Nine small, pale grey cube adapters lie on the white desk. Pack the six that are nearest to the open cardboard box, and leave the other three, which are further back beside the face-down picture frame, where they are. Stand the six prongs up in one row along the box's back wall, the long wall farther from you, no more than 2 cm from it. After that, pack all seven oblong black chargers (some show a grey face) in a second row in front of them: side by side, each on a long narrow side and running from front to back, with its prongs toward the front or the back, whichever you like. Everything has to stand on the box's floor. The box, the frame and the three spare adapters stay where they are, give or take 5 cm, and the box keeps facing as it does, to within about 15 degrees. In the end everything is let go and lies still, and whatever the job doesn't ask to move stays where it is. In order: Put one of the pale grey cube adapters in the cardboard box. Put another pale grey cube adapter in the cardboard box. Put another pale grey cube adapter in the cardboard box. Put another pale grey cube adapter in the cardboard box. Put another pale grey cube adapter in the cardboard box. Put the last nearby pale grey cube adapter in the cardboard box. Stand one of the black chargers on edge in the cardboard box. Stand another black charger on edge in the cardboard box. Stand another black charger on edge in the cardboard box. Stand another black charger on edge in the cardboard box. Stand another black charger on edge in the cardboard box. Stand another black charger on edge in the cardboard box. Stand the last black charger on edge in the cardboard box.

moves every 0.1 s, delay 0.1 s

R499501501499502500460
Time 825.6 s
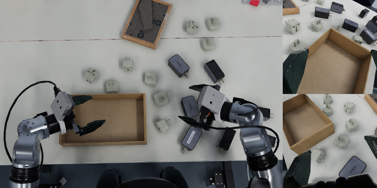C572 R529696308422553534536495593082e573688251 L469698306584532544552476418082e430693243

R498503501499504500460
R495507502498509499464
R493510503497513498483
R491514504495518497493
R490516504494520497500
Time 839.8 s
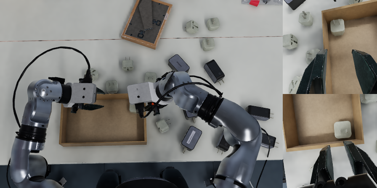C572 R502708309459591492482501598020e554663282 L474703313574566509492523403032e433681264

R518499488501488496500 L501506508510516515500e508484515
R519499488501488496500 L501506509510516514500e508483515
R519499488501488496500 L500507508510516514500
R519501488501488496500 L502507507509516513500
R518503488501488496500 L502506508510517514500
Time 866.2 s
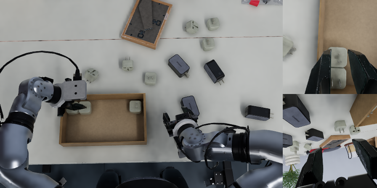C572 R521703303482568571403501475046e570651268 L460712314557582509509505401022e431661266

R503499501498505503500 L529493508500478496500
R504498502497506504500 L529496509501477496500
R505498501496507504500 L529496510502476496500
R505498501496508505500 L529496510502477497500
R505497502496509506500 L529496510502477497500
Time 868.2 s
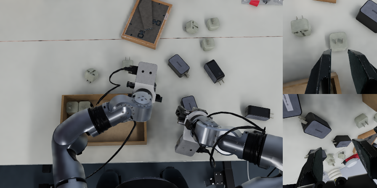C572 R530702302492583555406476523046e574650262 L503710330508571570599504484022e458678281

R501498502499503502500 L503501506503494499500
R501498502499503502500 L499499507503497500500
R501498502499503502500 L501503503
R501497502 L504505501e505512495
R501497502 L504505500e505513494
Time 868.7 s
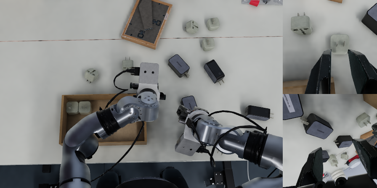C572 R531702302492585553407475526046e574650261 L503713332502571571600504493022e462683280

R501497503500502501500 L504504501
R501497503 L501499503503500499500
R501498502 L503498501
L505496500
L505495500
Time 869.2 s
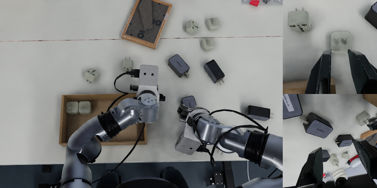C572 R531701303492585553408474528046e574650261 L503716332501570571600504494022e463686278

L505495500
L505495500
L504496500
L502498500
hold
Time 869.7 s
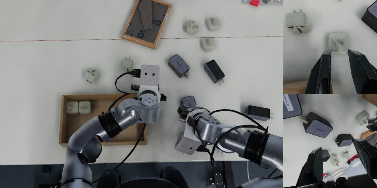C572 R531701303492585553408474528046e574650261 L504715332503570572600504493022e464686278

hold
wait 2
L500503503499500501510
L501506506499500501510
L500510509498500502506
L500511509
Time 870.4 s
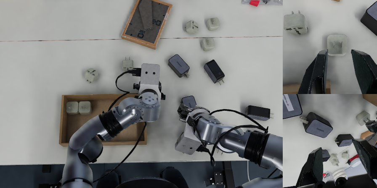C572 R531701303492585553408474528046e574650261 L505716333503570571600503493031e465686278

L500511508
L500510507
L500506505
L500505505
L500505505
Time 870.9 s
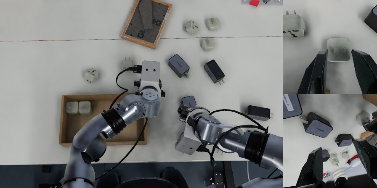C572 R531701303492585553408474528046e574650261 L505719336503571571600503493031e467685279

L500506506
L500505505
L500503504
L500502502
hold
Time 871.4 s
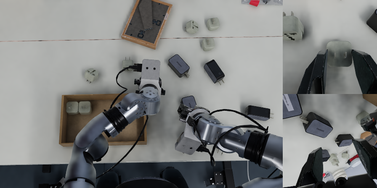C572 R531701303492585553408474528046e574650261 L505721338503571570600503493031e468685279

hold
hold
L500500500500501501476
L500500500500501501476
L500500500500501501487
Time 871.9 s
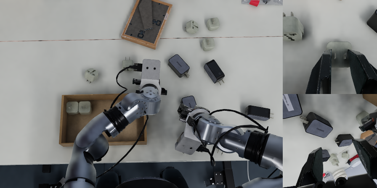C572 R531701303492585553408474528046e574650261 L505721338503571571600504493017e468684279

L499500500499500501494
L499500500499500500494
L500500499499500500494
L501493499
L500486499
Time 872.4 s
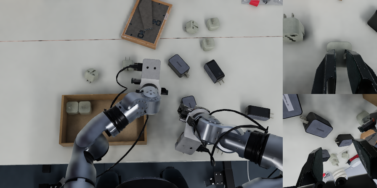C572 R531701303492585553408474528046e574650261 L505721338502571570600505492014e468684280

L500473500
L498465500
L491465494501499499490
L484468489502498499490e485505498
L476476484503498498490e479516492
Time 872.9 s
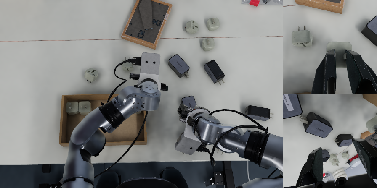C572 R531701303492585553408474528046e574650261 L504711338501570571600506492014e467680281

L472482482504498498490
L467485482506497498490
L468486480506498498490
L469488479506498498490
L469488479506498498490
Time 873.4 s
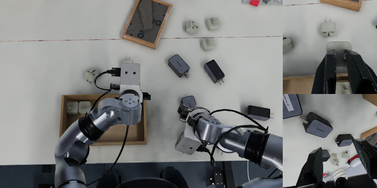C572 R531701303492585553408474528046e574650261 L489704329498566575600505497014e454688275

L469489479505498498490
L468489480505497498490
L467490480505497498490
L467490480506497498490
L467495480506497498490
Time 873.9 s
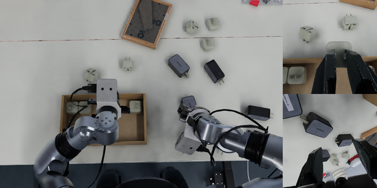C572 R531701303492585553408474528046e574650261 L475701319496561579600505501014e441690266

L471500482505498498490e468493466
L481501489504498498490e476491476
L489507496504498499490
L498516498
L495520498
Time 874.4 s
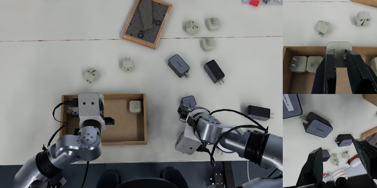C572 R531701303492585553408474528046e574650261 L466703313495557582600503504014e432689255

L496516500
L496511500
L496510500
L497511499
L497512499
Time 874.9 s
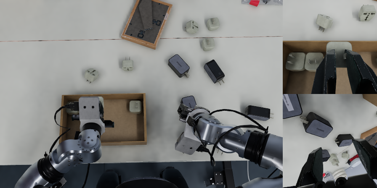C572 R531701303492585553408474528046e574650261 L465708313495556583600503504014e432692251

L497512499
L497511500
L497511499
L497508499
L497506499
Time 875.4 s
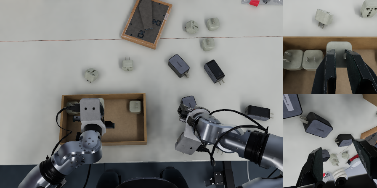C572 R531701303492585553408474528046e574650261 L465711313495556583600503504014e432693249

L498504499
L498503499
L498503498
L497503499
L498502499
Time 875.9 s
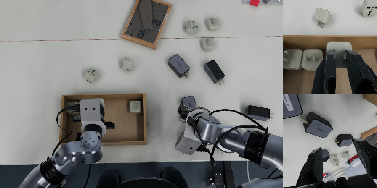C572 R531701303492585553408474528046e574650261 L465712313495556583600503504014e432694249

L498501500
hold
hold
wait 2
L499503500
L499506501500500499490
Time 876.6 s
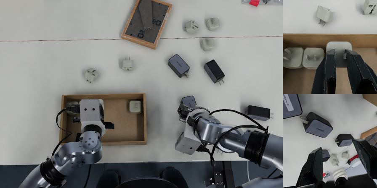C572 R531701303492585553408474528046e574650261 L465713312494556582600503504014e432694249

L499510501
L500511500
L501510500
L501508500
L501508500
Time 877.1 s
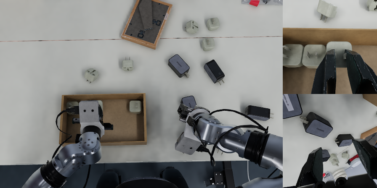C572 R531701303492585553408474528046e574650261 L464717313494556582600503505014e432695247

L500509500
L500508500
L501505500
L501502499
L502501499
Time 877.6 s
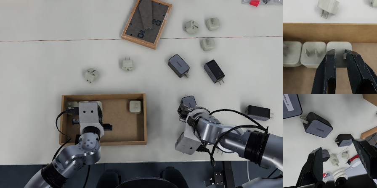C572 R531701303492585553408474528046e574650261 L463719313494556582600503505014e432695245

L502501499
L502500500
L502500500
L502500500
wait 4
L500499499500500500521
L500498499500500500521
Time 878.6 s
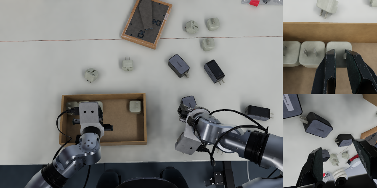C572 R531701303492585553408474528046e574650261 L463720313495556582600503505016e433695245

L501493500500501500516
L500488500
L501477502
L502470504
L510474512499500500500
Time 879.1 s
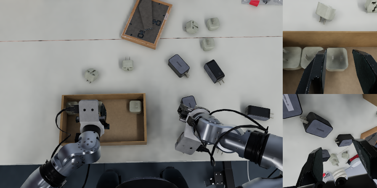C572 R531701303492585553408474528046e574650261 L464714314496555583600503503033e433694248

L515483518497499500500
L519494524495499500500
L519503524494499501500
L518506525494499502500
L519506526495499502500
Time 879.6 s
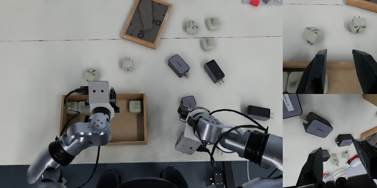C572 R531701303492585553408474528046e574650261 L473706324497557582600501503033e439692262

L519505527495499502500
L518504528496499502500
L518503529496499502500
L517503527497498502500
L511503519498499501500
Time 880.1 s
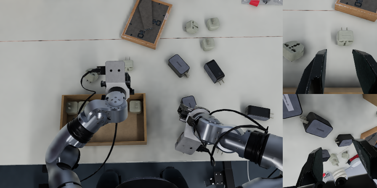C572 R531701303492585553408474528046e574650261 L482707336496561579600502503033e450689273

L506506515
L506507514499499501500
L509506514
L507505512
L502505508
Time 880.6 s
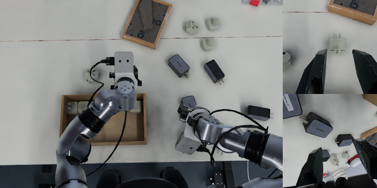C572 R531701303492585553408474528046e574650261 L486710341496564577600503503033e456686277

L501505505
L501505504
L501506503
L501506502
L500505502
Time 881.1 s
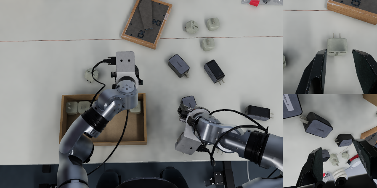C572 R531701303492585553408474528046e574650261 L487714343495564577600503504033e458686277

L501502502
hold
L501498501
L501498501
L501498501
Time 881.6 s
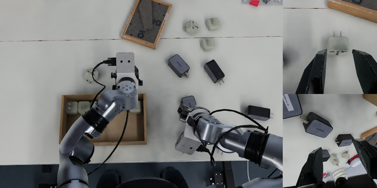C572 R531701303492585553408474528046e574650261 L487715343494564577600503504033e458687277

L501498501
L501498501
hold
hold
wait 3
L500501500500500500520
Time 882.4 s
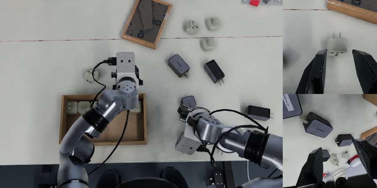C572 R531701303492585553408474528046e574650261 L487715344494563577600503504033e459687277

L500502501500500500520
L500506504500500500512
L499510506
L499514509
L499515510
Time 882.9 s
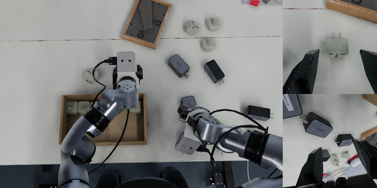C572 R531701303492585553408474528046e574650261 L487717345495563577600503504053e460687277

L499514510
L497512508
L497509506
L498508505
L500507505
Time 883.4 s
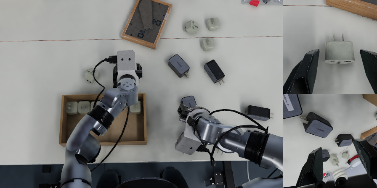C572 R531701303492585553408474528046e574650261 L487722348495563577600503504053e463687278

L499507505
L498507505
L498506504
L499504503
L499502501
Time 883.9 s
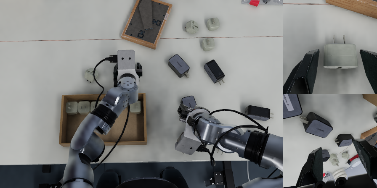C572 R531701303492585553408474528046e574650261 L487725350495563577600503504053e465686278

hold
hold
hold
R500500500500500500480 L500500500500500501472
R500500500500500500480 L500500500500499501472
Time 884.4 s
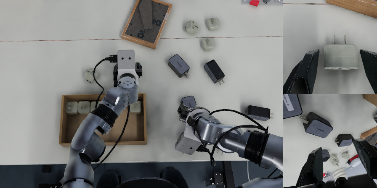C572 R531701303492585553408474528042e574650261 L487725350495563577600503504048e466686278

R500500500500500500488 L499500500500499500484
L499500500500500500491
L499499500500500500491
L499500500500500500491
hold
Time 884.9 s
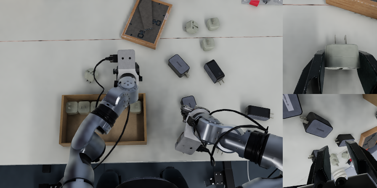C572 R531701303492585553408474528026e574650261 L487725351494563577600503504036e466686279

R497499501498500502500 L500494500
R495497502497500503500 L500486500
R489494504494499506500 L500474495502502501490
R484491505492498507500 L501465492505504501490
R479489507489497510500 L503466484510509502490
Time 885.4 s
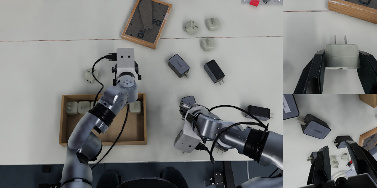C572 R529700304489587549408472529026e573649263 L486720350493561579600506504036e462685278

R478488507487497511500 L505473478513513503490
R477486508486497512500 L505477475516514504490
R476484508486497513500 L506478474517515505490
R475483509486498513500 L505479475518515505490
R476483509486498513500 L503479475519515505490
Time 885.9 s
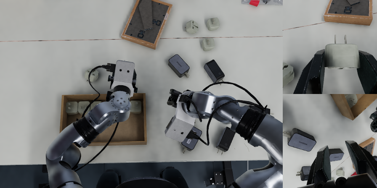C572 R519695307474592530411465531026e568648269 L486711340504546589598515488036e449689272

R475482509486498513500 L503480475519515505490
R476481510487498513500 L503480475519515505490
R476480510487497513500 L503480475518514505490
R476480510487498513500 L502480475518514505490
R476481509486498514500 L502480474518515505490
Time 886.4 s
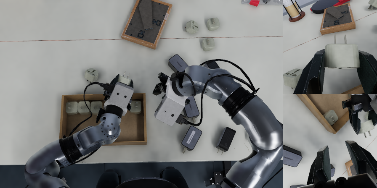C572 R509690311460591509416459535026e559649277 L486704329521525595591530472036e438689264

R477481509487498514500 L502481475518514504490
R484485507491499511500 L503485483513510502490e488499485
R487487506494500509500 L503487486511509502490
R489490505495500507500 L500488488510507502490
R486492504494499507500 L498486488511507502490
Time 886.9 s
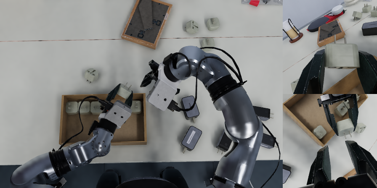C572 R501686314448585494420454540026e549653283 L487699320536509593583542463036e431687257

R489492504495500506500 L500490489508506501490
R492494503497500505500 L500493491506505501490
R493497502499500504500 L500495493505504501490
R493500501499500503500 L499496493505503501490
R492501501 L499496493505503501490
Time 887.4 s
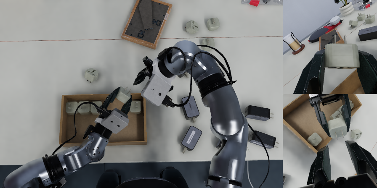C572 R497685315444582488422453542026e543656285 L487696316544501590578549461036e428684254

R492500501499500503500 L499496494504503501490
R494498501 L499497496503502500490
R497497501 L499498498
R499496500
R498497500
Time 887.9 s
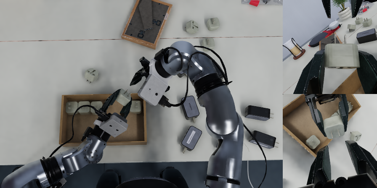C572 R495686315443581487423452542026e541658285 L488694315547497588576551461036e428684253

R498497500
R498497500
R499497500
R500498500
hold
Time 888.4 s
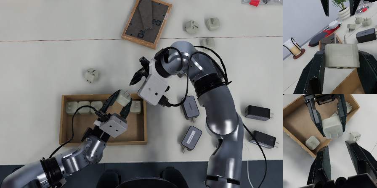C572 R495686315442580487424451543026e541658285 L487695314547497588577551461036e428684252

hold
hold
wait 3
R497504500
R494507499
R491512498
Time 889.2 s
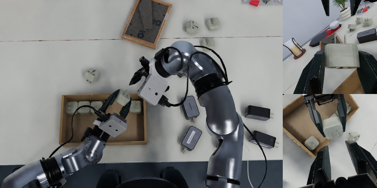C572 R494686315441580488424450542026e541658285 L487695314547497588577551461036e428684252

R492515498
R493515498498500498500
R495513499
R497510500
R499509500
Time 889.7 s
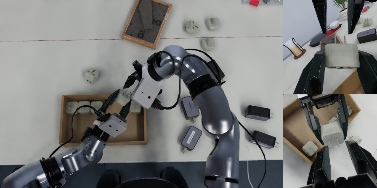C572 R491689314441580486424451542026e539659285 L487695314547497588577551461036e428684252

R497510500
R496511499
R497510499
R500507500
R501505500
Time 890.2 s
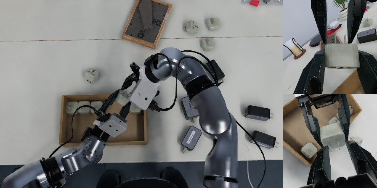C572 R489692314441580487424451542026e538660285 L487695314547497588577551461036e428684252

R501505499
R501504499
R501504499
R501503500
R501502501
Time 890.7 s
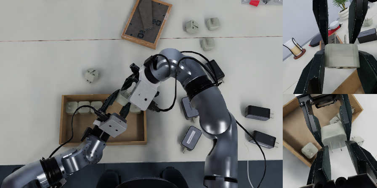C572 R489692313442580486423452542026e538660285 L487695314547497588577551461036e428684252

hold
hold
hold
hold
hold
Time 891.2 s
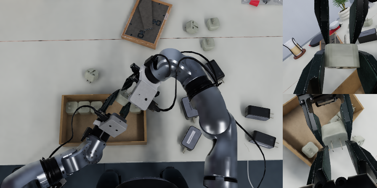C572 R489693314442580487423452543026e538660285 L487695314547497588577551461036e428684252

R499500500500500501481
R499499500500500501481
R499499500500500500490
R499499500500500500494
R500499500500500500494
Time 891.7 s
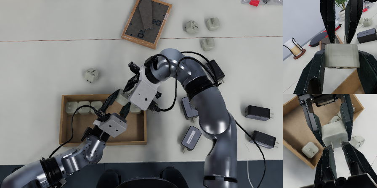C572 R489693314442580486423452543013e538661285 L487695314547497588577551461036e427684252

R500499500500500500494
L500500499500500500514
L500500499500500500511
L498500496500500500507
L496500492
R503495500 L491501487498500500500
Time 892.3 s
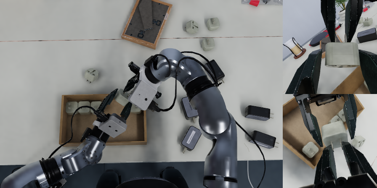C572 R489693314442580486423452543013e538660285 L486695314546497589577551461046e427683252

R506491501 L487501484496500500500
R509488502503499498490 L485504491491499500500
R510488503507498495490 L485507501487498500500
R506498501511496490490 L485511511482498500500
R501510499514495486490 L484514516480497500500
